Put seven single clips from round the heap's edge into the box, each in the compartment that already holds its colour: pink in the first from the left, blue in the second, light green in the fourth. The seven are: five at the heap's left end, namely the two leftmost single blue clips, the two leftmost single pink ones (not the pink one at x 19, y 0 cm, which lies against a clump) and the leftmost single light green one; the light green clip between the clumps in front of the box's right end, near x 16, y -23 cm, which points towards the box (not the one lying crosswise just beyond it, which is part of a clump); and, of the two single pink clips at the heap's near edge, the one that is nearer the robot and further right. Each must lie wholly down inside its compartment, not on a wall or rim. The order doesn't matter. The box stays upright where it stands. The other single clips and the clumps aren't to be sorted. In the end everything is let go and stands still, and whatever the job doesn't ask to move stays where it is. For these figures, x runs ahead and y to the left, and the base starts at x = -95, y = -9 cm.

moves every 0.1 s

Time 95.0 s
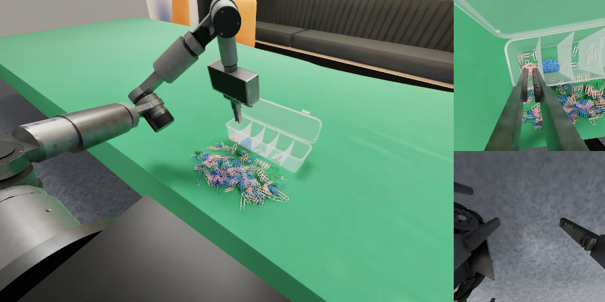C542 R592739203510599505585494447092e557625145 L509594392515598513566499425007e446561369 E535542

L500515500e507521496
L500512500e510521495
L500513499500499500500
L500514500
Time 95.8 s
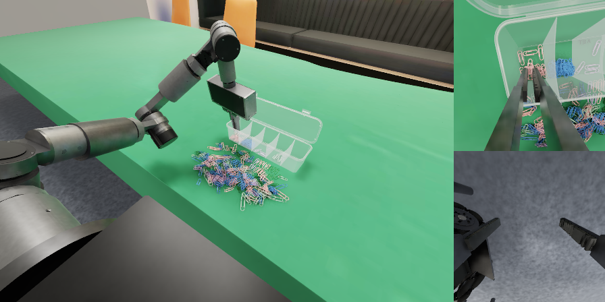C542 R592739203510599505585494447092e557625145 L509605393515598514568500427007e447573367 E535542

L500509500
L500505499499500500511
L500501500500500500511
L500500500500500500506
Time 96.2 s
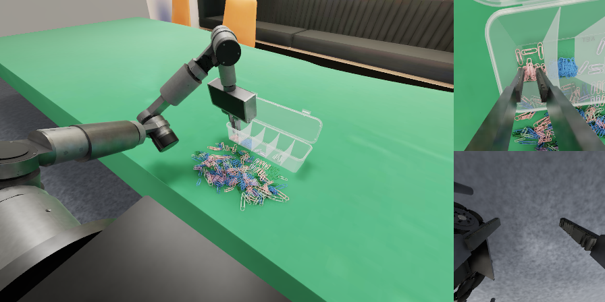C542 R592739203510599505585494447092e557625145 L509606393515598513568500427018e448575366 E535542

hold
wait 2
L500494500
L500488500
L500485500
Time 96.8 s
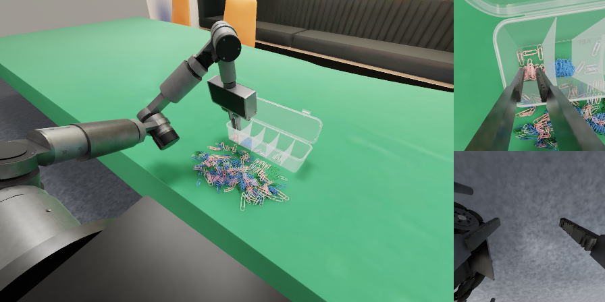C542 R592739203510599505585494447092e557625145 L509603393515598514568500427018e449574366 E535542

L500486500
L500486500e511495497
L500485500e513495496
L501486500
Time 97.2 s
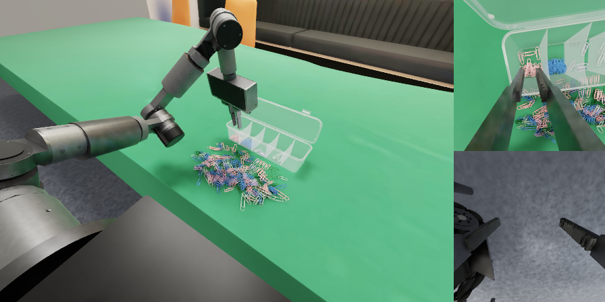C542 R592739203510599505585494447092e557625145 L509598393515598513568499426018e452571366 E535542

L501486500
L500487500
L500487500
L500493500e507497497
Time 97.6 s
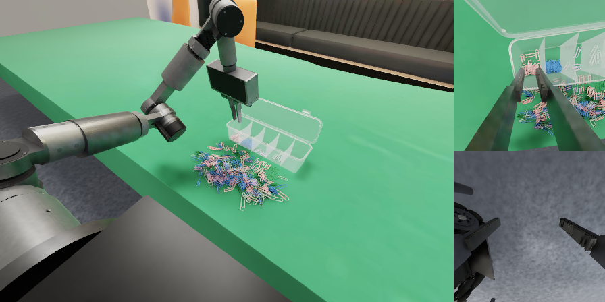C542 R592739203510599505585494447092e557625145 L509593393515598514568500427018e454567366 E535542

Le506502497
hold
hold
hold
L497495495e496497502
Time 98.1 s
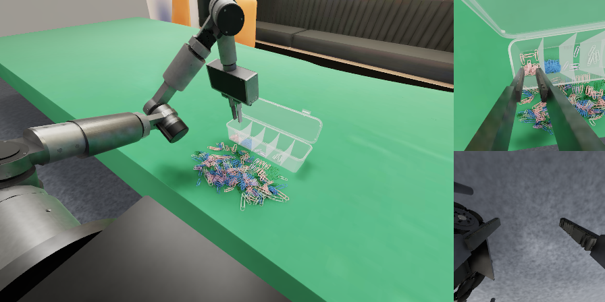C542 R592739203510599505585494447092e557625145 L509592392515598513568499426018e454567366 E535542

L488485483e485490507
L479480474e476486511
L479486479e478489509
L490495492e490495504
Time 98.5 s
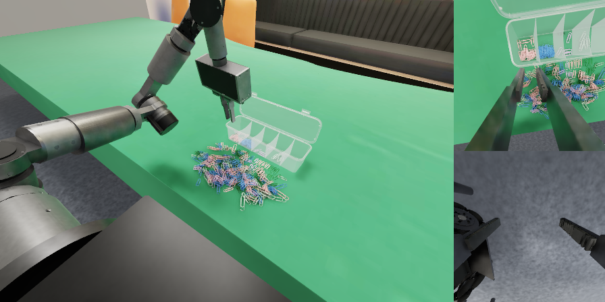C542 R592739203510599505585494447092e557625145 L502586384516598513568499426018e448563368 E535542

L498499499
hold
hold
hold
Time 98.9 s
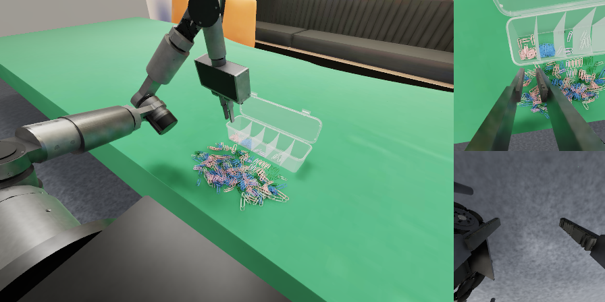C542 R592739203510599505585494447092e557625145 L502586384515598513568499426018e447563368 E535542

hold
hold
hold
hold
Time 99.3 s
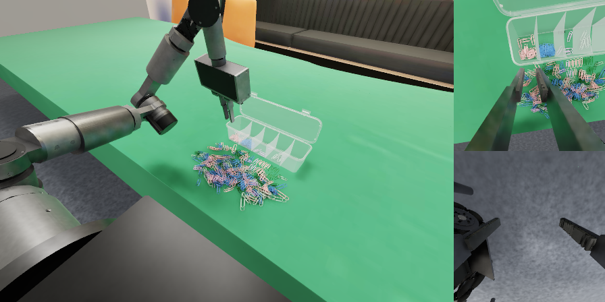C542 R592739203510599505585494447092e557625145 L502586384515598513568499426018e447563368 E535542

hold
hold
hold
hold
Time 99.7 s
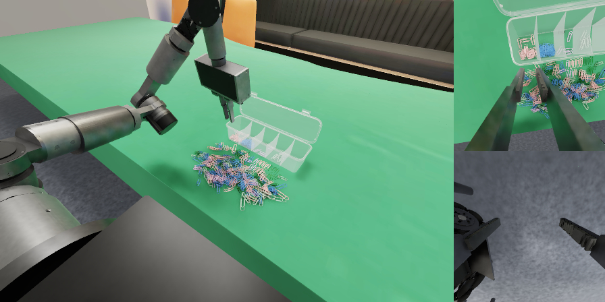C542 R592739203510599505585494447092e557625145 L502586384515598513568499426018e447563368 E535542

done
